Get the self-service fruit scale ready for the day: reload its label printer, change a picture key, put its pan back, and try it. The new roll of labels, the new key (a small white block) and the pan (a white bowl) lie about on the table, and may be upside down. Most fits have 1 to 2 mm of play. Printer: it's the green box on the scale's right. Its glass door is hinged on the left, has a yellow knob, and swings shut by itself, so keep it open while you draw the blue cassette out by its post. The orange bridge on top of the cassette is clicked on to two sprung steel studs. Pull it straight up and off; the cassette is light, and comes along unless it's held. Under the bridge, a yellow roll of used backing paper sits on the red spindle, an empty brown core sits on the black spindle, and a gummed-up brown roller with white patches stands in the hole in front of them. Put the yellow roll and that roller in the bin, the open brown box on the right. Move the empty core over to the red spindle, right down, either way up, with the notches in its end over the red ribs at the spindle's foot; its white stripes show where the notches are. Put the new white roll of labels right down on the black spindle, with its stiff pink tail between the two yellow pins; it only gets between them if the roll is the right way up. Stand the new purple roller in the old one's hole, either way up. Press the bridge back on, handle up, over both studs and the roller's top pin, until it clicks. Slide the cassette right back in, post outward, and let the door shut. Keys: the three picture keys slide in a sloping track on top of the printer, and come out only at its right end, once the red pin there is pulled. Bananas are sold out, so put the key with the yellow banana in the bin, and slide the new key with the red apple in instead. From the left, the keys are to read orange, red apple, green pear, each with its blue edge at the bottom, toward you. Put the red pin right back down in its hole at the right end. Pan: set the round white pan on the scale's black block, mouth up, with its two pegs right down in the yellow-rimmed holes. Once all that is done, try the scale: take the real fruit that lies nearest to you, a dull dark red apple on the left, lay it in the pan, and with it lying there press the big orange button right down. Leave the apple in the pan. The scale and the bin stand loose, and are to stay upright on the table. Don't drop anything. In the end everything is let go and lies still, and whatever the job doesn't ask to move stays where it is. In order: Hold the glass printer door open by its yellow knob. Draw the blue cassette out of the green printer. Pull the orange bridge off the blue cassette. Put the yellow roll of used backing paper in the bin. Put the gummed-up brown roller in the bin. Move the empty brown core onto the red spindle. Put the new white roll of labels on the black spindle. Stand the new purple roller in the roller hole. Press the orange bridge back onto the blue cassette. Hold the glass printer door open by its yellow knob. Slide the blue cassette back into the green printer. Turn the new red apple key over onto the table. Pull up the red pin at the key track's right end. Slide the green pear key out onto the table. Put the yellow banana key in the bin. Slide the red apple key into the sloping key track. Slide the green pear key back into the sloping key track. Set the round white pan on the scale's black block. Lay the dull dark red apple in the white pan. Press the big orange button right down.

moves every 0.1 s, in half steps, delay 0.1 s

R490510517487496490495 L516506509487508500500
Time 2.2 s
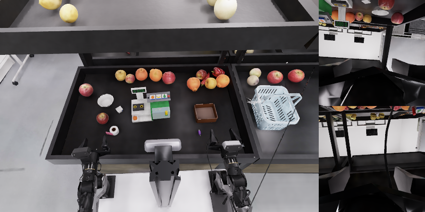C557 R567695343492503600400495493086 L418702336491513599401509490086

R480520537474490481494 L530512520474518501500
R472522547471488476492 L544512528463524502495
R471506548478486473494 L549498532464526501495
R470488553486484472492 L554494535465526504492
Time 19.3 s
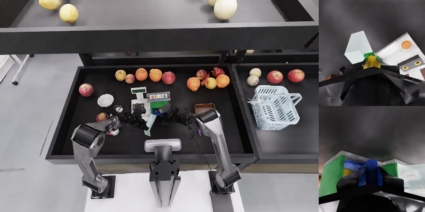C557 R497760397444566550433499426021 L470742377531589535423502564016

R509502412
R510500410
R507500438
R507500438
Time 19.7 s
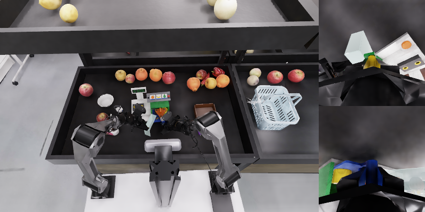C557 R498759383444567549433499426021 L470742377531589535423502564016

R507500430
R506500445
R513500442
R520496437503496502490
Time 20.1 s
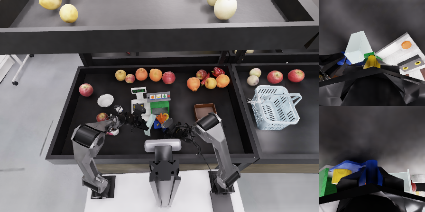C557 R500761372445568548433498426021 L470742377531589535423502564016

R514488455506496505490
R533488472506490505490
R554490485506484505490
R554492488506484505490
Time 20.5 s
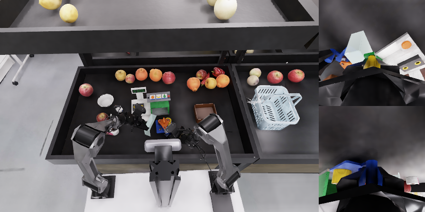C557 R505760366444568547434498425021 L470742377531589535423502564016

R560496487506482505490
R564496485505480504490
R555496486505482504490
R558500486505486504490
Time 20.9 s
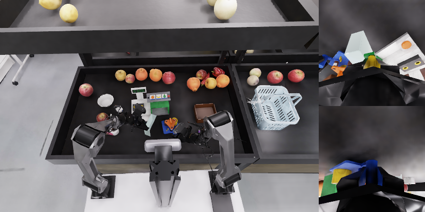C557 R518759366441568544439498420021 L470742377531589535423502564016

R565506486505488504490
R556506489504492505490
R558514486502492504490
R562522484499492504490
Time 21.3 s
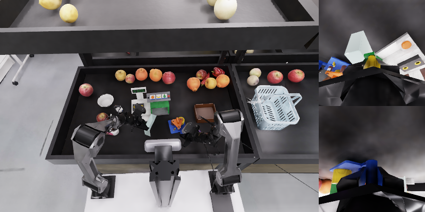C557 R528758366440567544441501419021 L470742377531589535423502564016

R544522481496492505490
R520528477496494505490 L527502488
R498534479498494506490 L555500476501498498500
R492530481498494506490 L551500478
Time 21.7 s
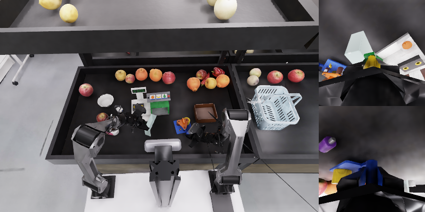C557 R536762366440567543443501418021 L473742375531589534422503563016

R491520486500496507490 L561500486
R493510490500498507490 L567498490
R493506490500498507490 L555498494
R491506488500498507490 L559498504503500500500
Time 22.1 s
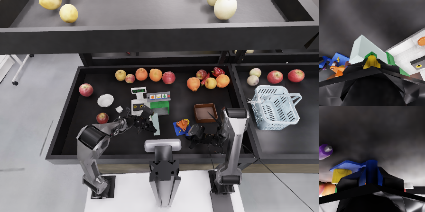C557 R536763365439567543443501418021 L484742373531588535421503562016

R491506488498498506490 L566498512
R493506490498498506490 L553498512501502498500
R496504492 L552496521501500498500
R496502492 L556496529
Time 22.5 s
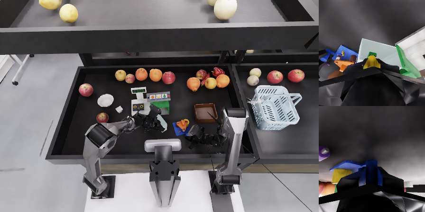C557 R535764365438565543443499418021 L494742376532587537422503562016

R498502493 L542496524
R498502493 L538496533502500501500
R498502493 L534494538
R499502494 L531494536
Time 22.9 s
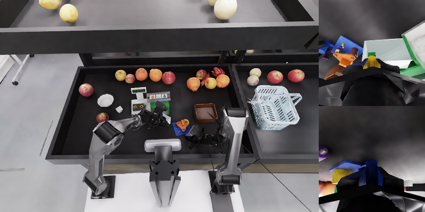C557 R535764365437565543443499418021 L501742382533587538421503561016

R501502496 L523494532
R501502496 L515494526
R500502497 L512494517
L509494512500504503500
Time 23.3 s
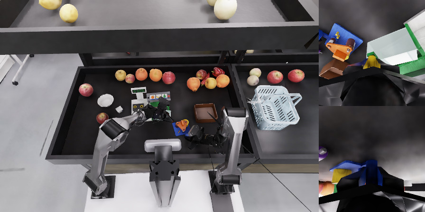C557 R535764365437565542444499417021 L505742390533586538420503560016

L507494508
L507494508
L504494501
L506494499
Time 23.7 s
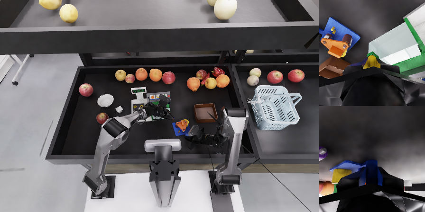C557 R535764365437565542444499417021 L505742394532586539420503560016

L506492499
L506492502
L506492502
L506492499
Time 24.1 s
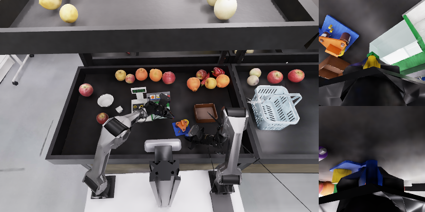C557 R535764365437565542444499417021 L506742395532587538420502560016

L506492499
L506492499
L506492499
L506492499
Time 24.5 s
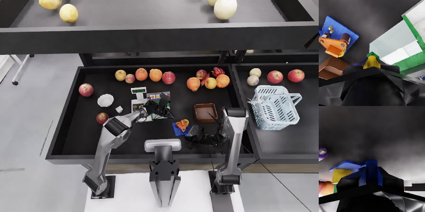C557 R535764365437565542444499417021 L506742395531587537421502561016

L506492499
L506492499
L506492499
L506492499504502498520
L506492499504502498520
L507482500505502496511
L504478505505502496500
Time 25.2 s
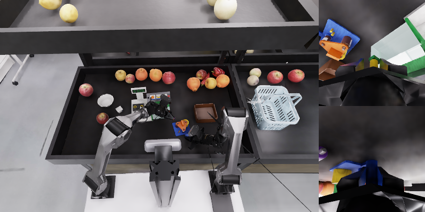C557 R535764365437565542444499417021 L506744394531588536421503561035

L504478505507502498500
L504478505507502498500
L502448504507502498500
L501416506507502498500
L518402496506516499500
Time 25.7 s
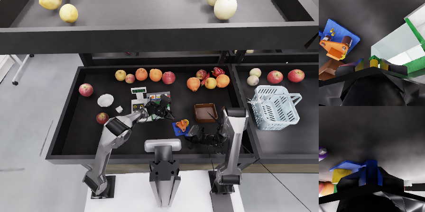C557 R535764365437565542444499417021 L506744393530589535421503561035

L538388493507528498500
L550402487508538499507
L553424480506540499507
L560448473506542499506
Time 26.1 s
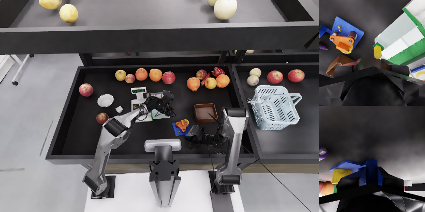C557 R535764365437565542444499417021 L511733393535589530431503572041

L562468471504542501500
L563488470502544501500
L563498470502544501500
L563510470503544500505
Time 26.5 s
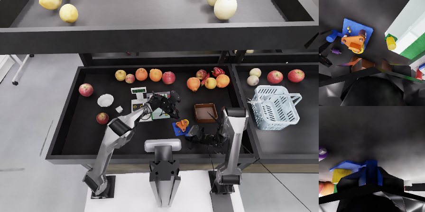C557 R535764365437565542444499417021 L519736389538590521448502585044

L558514469501540498505
L545502476502530497500
L538496479504524495500
L535490484504520495500
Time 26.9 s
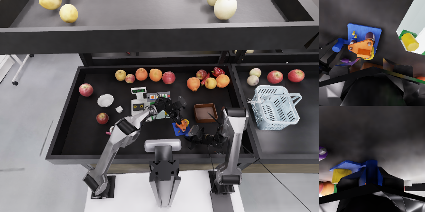C557 R535764365437565542444499417021 L524744385539591513464502593048

L535486486502518494500
L534482488503516492500
L530478487502514494500
L527474488502512494500
